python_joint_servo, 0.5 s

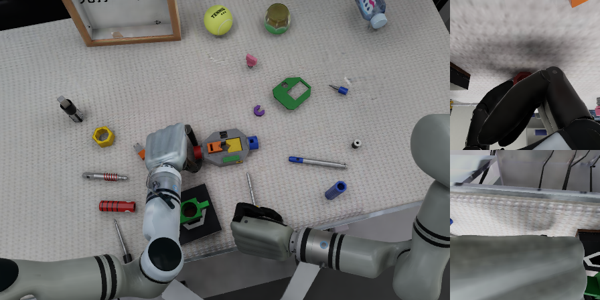R joints 71 -106 -26 -106 -56 77 -106, 264 -29 24, 49 -19 -85, 3 98 -20, 13, tips -14 99 104, -32 113 131, -29 87 77, -41 86 60, -60 81 54. L joints -51 -109 -19 -87 23 66 44, 411 60 15, 0 -70 -71, 100 -1 1, 28, tips 17 94 112, 42 117 138, 36 84 80, 49 85 63, 64 81 53. Camera 154 62 770, 31 -8 -95, -22 -98 0
right.servo_j([1.246, -1.856, -0.446, -1.846, -0.980, 1.351, -1.854])
right.gripper.move(0.013)
right.move_thumb(-0.014, 0.099, 0.104)
right.move_index(-0.032, 0.113, 0.131)
right.move_middle(-0.029, 0.087, 0.077)
right.move_ring(-0.041, 0.086, 0.060)
right.move_little(-0.060, 0.081, 0.054)
left.servo_j([-0.888, -1.903, -0.340, -1.526, 0.400, 1.154, 0.776])
left.gripper.move(0.028)
left.move_thumb(0.017, 0.094, 0.112)
left.move_index(0.042, 0.117, 0.138)
left.move_middle(0.036, 0.084, 0.080)
left.move_ring(0.049, 0.085, 0.063)
left.move_little(0.064, 0.081, 0.053)

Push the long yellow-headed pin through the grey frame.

right.servo_j([1.301, -1.857, -0.406, -1.807, -0.915, 1.281, -1.838])
right.gripper.move(0.000)
right.move_thumb(-0.014, 0.099, 0.105)
left.gripper.move(0.000)
left.move_index(0.041, 0.116, 0.138)
